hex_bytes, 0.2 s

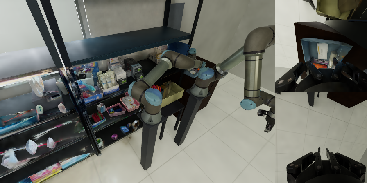R 973 831 569, 30 95 1, 69 -22 69, 24. L 694 818 1444, 34 88 34, -71 1 71, 76. Camera 785, 1 64 77, 100 -1 0

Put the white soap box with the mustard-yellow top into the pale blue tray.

800800800800800800BA07C8800786800800800211
